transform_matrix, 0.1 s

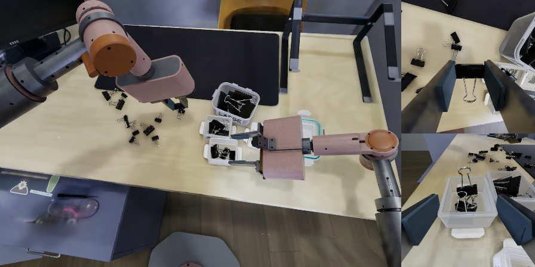R 480 -126 45, 0 90 -44, 100 0 1, 64. L 578 35 86, 14 -22 -96, 14 -96 24, 31. Camera 293 -95 569, 39 11 -91, 13 -99 -6
right matrix: -0.004 1.000 0.003 0.480 0.438 -0.001 0.899 -0.126 0.899 0.005 -0.438 0.045; gripper: 0.064
left matrix: 0.980 0.139 0.142 0.578 0.169 -0.960 -0.224 0.035 0.105 0.244 -0.964 0.086; gripper: 0.031

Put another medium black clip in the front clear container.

right matrix: -0.004 1.000 0.002 0.479 0.441 0.000 0.898 -0.128 0.898 0.005 -0.441 0.043; gripper: 0.059
left matrix: 0.900 0.422 0.109 0.534 0.435 -0.861 -0.264 0.001 -0.018 0.285 -0.958 0.092; gripper: 0.026
